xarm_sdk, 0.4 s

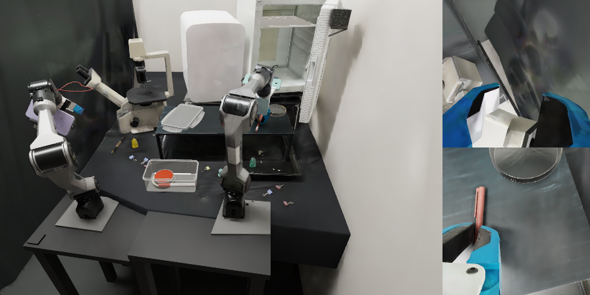R 367 -381 166, 49 -12 -87, -25 -97 0, 9. L 310 408 241, 74 30 -60, 4 87 49, 43. Camera -714 -240 786, 81 2 -58, 3 -100 1
right.set_servo_cartesian([367.2, -381.4, 166.5, -179.8, -30.0, -14.4])
right.set_gripper_position(56)
left.set_servo_cartesian([310.2, 408.4, 241.1, 141.1, 39.0, 150.2])
left.set_gripper_position(268)

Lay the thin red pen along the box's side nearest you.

right.set_servo_cartesian([360.6, -370.2, 201.9, -180.2, -29.2, -12.0])
right.set_gripper_position(0)
left.set_servo_cartesian([310.2, 408.7, 241.0, 141.0, 38.9, 150.1])
left.set_gripper_position(264)
